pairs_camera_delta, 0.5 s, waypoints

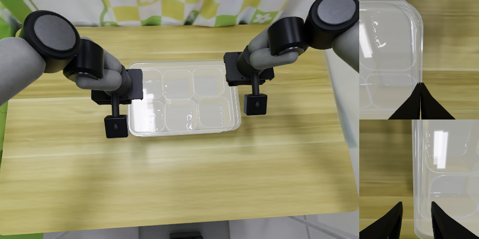R 145 -98 551, -5 20 98, -100 6 -6, 33. L -132 -53 527, -5 21 98, -100 5 -6, 0. Camera 623, 5 -20 -98

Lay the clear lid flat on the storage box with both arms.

R: position x=+1 y=+1 z=+4 rotation rx=+0.0 ry=+0.1 rz=+0.0 grip=-33 | L: position x=-1 y=+0 z=+2 grip=-1
